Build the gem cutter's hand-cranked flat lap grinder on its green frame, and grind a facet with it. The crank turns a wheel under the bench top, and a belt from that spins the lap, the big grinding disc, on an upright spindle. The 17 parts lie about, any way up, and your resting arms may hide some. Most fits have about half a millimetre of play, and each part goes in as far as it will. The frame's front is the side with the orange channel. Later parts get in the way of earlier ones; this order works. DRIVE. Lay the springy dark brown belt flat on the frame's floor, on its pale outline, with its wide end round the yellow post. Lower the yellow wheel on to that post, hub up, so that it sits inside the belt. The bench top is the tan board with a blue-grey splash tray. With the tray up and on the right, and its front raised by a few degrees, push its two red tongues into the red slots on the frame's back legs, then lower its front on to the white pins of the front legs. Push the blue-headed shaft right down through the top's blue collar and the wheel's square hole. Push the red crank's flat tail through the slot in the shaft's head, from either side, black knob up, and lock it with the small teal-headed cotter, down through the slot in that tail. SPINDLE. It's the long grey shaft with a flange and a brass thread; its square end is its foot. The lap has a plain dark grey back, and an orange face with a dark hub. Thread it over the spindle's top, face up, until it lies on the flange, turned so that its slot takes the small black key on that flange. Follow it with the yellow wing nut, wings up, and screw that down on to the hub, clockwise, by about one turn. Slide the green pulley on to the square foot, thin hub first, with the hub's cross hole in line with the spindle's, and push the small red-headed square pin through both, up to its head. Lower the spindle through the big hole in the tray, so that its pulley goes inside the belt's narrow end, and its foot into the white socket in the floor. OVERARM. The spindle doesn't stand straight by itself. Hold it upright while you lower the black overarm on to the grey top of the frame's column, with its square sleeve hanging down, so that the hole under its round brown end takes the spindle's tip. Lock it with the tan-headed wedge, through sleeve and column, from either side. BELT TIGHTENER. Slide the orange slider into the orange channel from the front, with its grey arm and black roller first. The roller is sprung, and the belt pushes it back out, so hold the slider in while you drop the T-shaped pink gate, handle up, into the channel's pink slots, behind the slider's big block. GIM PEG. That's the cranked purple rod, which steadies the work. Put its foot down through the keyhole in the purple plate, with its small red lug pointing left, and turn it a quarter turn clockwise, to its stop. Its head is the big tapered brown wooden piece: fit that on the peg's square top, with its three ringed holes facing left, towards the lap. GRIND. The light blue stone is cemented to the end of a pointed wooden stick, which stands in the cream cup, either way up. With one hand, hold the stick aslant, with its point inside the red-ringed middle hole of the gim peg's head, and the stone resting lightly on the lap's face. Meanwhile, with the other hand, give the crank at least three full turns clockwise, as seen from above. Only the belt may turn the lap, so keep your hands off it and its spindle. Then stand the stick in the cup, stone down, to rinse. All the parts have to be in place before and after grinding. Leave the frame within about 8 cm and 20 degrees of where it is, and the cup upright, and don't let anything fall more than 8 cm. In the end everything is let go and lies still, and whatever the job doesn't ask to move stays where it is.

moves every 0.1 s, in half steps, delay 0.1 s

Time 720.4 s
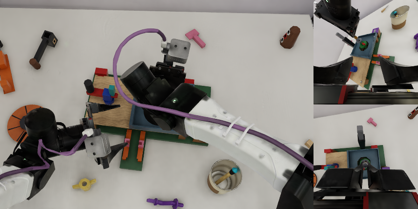C564 R516682355515562577598499482012 L486687330593514533522551417091

R496508499
R493500500
R493496503
R494498501
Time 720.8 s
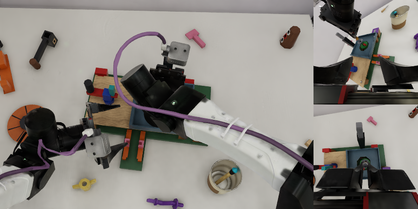C564 R516684355515562577598499482012 L486687330593514533522551417091

R496498499
hold
hold
hold
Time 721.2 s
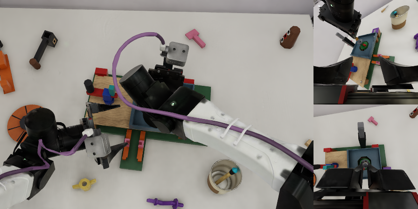C564 R515683355514562577599500483012 L486687330593514533522551417091

R503500502
R503500502
hold
hold
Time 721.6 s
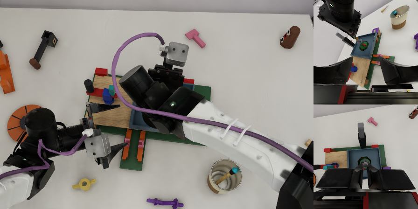C564 R515683355514561578598499482012 L486687330593514533522551417091

hold
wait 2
R500508500
R500514500
R500518500
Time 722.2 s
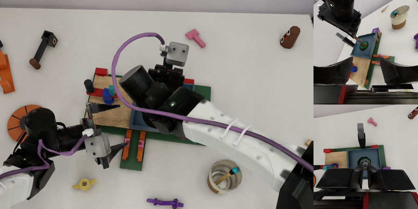C564 R515683355515561578598499482012 L486687330593514533522551417091

R498522499501498498490
R496524499
R496518499
R496510499
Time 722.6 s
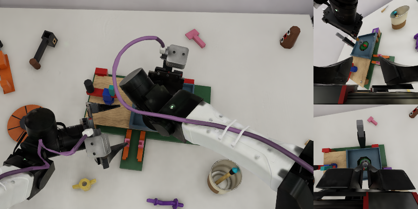C564 R515685355514561578598500482012 L486687330593514533522551417091

R497508501
R498510499
R499510497
R501510498
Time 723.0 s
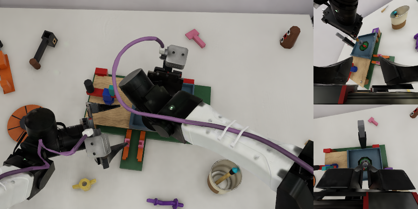C564 R514685355514560579598500482012 L486687330593514533522551417091

R501510498
R501508498
R500506500
R500506500
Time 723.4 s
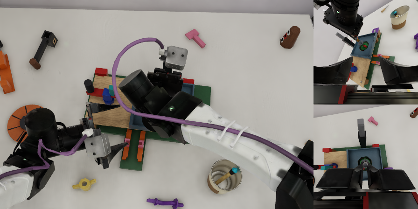C564 R515686355514560579598500482012 L486687330593514533522551417091

R500506500
R500506500
R500504500
hold
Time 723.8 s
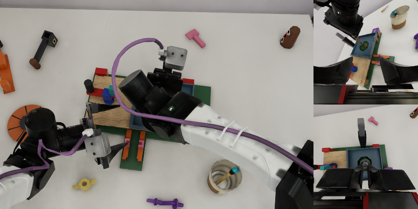C564 R515686355514560578598499483012 L486687330593514533522551417091

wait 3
R500506500
R499512497
R501518498
R499518497
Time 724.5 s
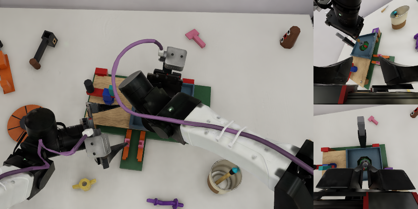C564 R515687355515561578598499483012 L486687330593514533522551417091

R497512501
R496504502
hold
hold
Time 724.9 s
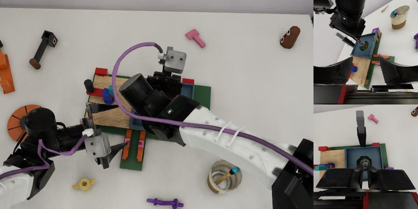C564 R515689355515561578598499483012 L486687330593514533522551417091

hold
hold
hold
hold
R498502499
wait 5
R502506501
R502510504
R502516504
R502516504
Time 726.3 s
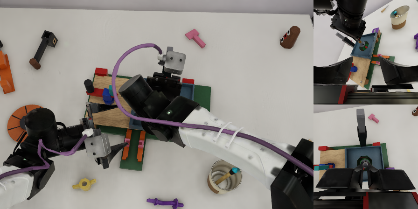C564 R514690355514560578599499483012 L486687330593514533522551417091

R502518504
R503520502
R503514502
R503512502
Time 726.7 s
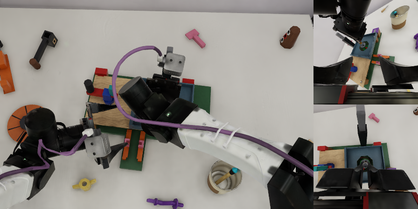C564 R514692355514560579599499483012 L486687330593514533522551417091

R500500500500500500490
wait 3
R500500500500500500524
R500500500500500500524
R500500500500500500522
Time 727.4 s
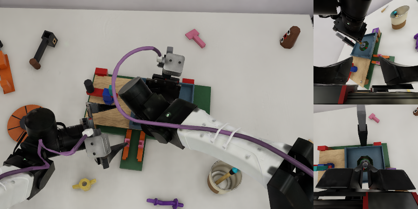C564 R514692355514560579599499483022 L486687330593514533522551417091

hold
hold
hold
hold
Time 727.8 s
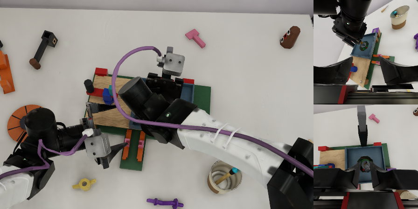C564 R514692355514559579599500483033 L486687330593514533522551417091

R502500497
R502500494
R502500494
R502498494
R501498496
R501498496
R501498496
R502498497
R502498497
R502498497
R502498497
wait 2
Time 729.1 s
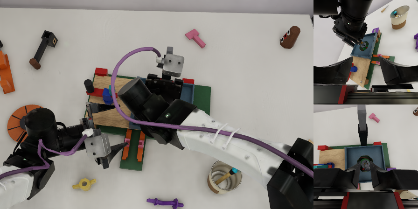C564 R514692354514560579599499483033 L486687330593514533522551417091

hold
hold
hold
R500496500
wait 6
R497488486 L476488518493488503500
R494478472 L453478534487478506500
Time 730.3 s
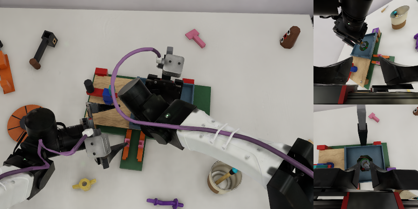C564 R514692354514560579599499483033 L486688330593514533522550416091

R493474467 L442472543484474506500
R493464457500500500540 L428464550481466507500
R497456455502500501540 L420478548476464508500
R499460461502502501540 L430494533474468507500
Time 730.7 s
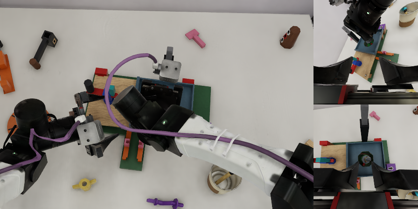C564 R512690348514560579599497485070 L477683336588519544531546417091

R493458460504492493521 L422504530471466507500
R489460459507484486516 L417506524469464506500
R489466466507482483507 L426502520473468504500
R491470463507478476500 L420500519473466504500
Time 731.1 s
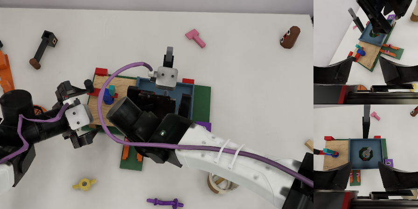C564 R509685341510558581599496491089 L466685340578529555544537418091

R498480463508476469500 L418504515472466503500
R503488471507478471500 L426502510474470502500
R499486468508476469500 L421504507474466502460
R493478471510474471500 L418510503472466503460
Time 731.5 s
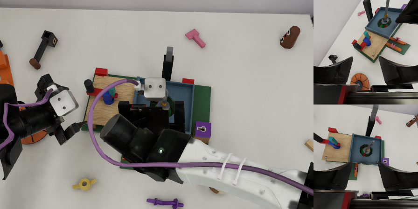C564 R509684336508555583599484501089 L456687342570537561553530421086

R493478478511478476500 L427508502476468503466
R493476474512476474500 L421510500474466502494
R493476474513476473500 L420516494473466501500
R496478478512478474500 L425514493476468501500
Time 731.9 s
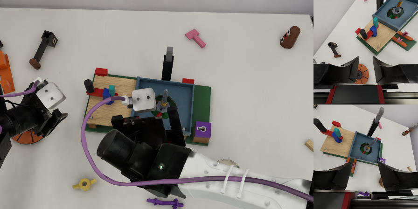C564 R508681330505551586595470513089 L444690341558547567565522428047

R493478474513478473500 L422520491474466499500
R494478472513476473500 L422528487472466498500
R497480476514480476500 L430528487473468497500
R496478473515478474500 L426534484472468498500
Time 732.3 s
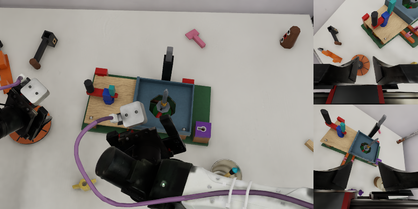C564 R507680325500547589587457523089 L433694339547555569576515437047

R495476475514480476500 L430534482473468497500
R497478476514480476500 L430534482475468498500
R496480481513484477500 L441534484478472497500
R498482484512486482500 L453530488481476497500
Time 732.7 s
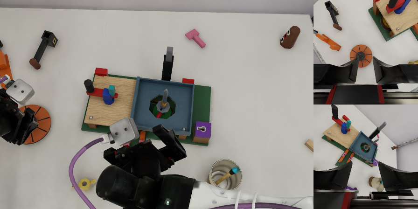C564 R506677320496542591579446529089 L424700336537563569584508447047

R499484490510490485500 L465526491483482496500
R498486492509492489500 L469522492486484496500
R499486494507494493500 L474518492489486495500
R499490494506494494500 L477514494491486496500
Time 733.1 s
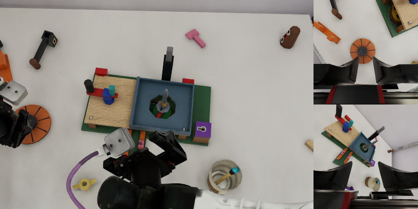C564 R506676319494539592574440530089 L420704335533567567587505452047

R499492494506494494500 L480512494492488497500
R498492496504494493500 L483514493492488497500
R496492495505496496500 L480514494492488497500
R495492497505496496500 L483514493492490497500
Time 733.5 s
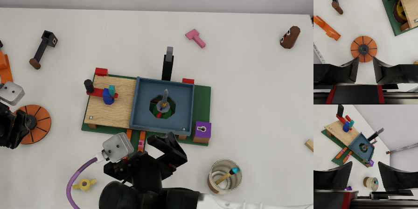C564 R506675317493537593571436531089 L418705335530569566589503455047

R497494498 L486512496495492497500
R497494501 L491506496495492497500
R499494502 L492504497498494496500
R499494502 L494502498498494496500
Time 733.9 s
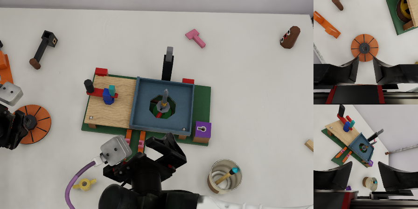C564 R506675317493536593569435531089 L417707334530570565590503457047

R499494502 L494502498498494496500
R499496502 L497502498
hold
hold
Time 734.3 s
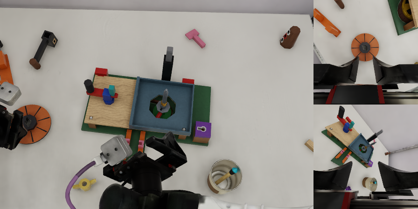C564 R506674317492536593570435530089 L416707334529570566591501459047

hold
hold
L506514513
L511526524
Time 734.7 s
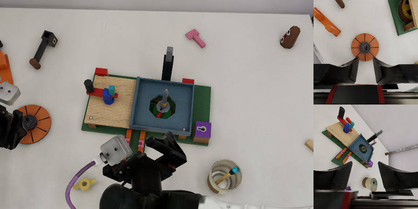C564 R506674317492535593570435530089 L416707334529570566591500459047

L513530531500502500500
L513526531
L513518531505502503500
L510512528507502504500
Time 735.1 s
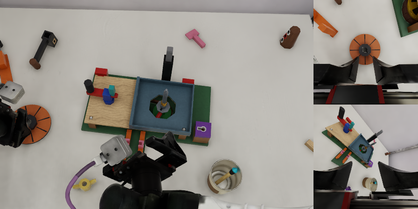C564 R506674317492535593570435530089 L418712337529571564591498460047

L509508523505502503500
L508510517
L508510517
L509510518
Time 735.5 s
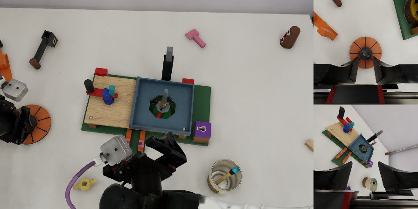C564 R506674317492535593570435530089 L418714340529571565592499460047

L511510519
L509508518
L507502514505502503500
L506500509
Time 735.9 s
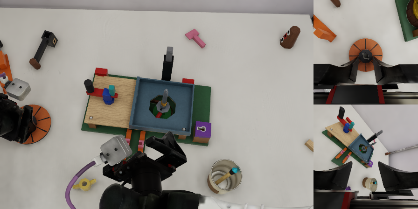C564 R506674317492535593570435530089 L419716341529570565591499460047

L506500506
L507502504
L507502504
L505500503
hold
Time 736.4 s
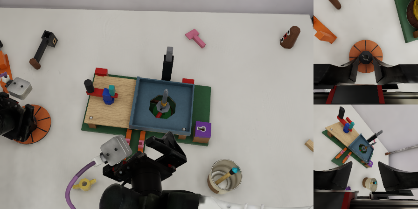C564 R506674317492535593570435530089 L419716342529570565591501459047

hold
hold
L501502498500500500460
L501502498500500500460
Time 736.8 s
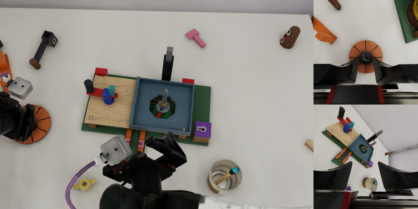C564 R506674317492535593570435530089 L419716342529570565591501459045

L501502498500500500460
L501502498500500500460
L501502498500502500460
hold
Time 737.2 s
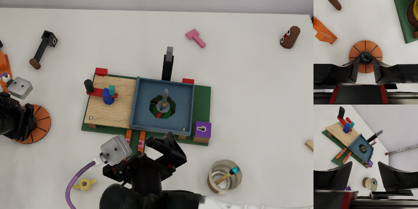C564 R506674317492535593570435530089 L419716342529570566591501459044

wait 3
L505470503
L508438510500504500490
L522398522500510500490
L532358536502514501490
L545334544508518503490
L556332535506520502490
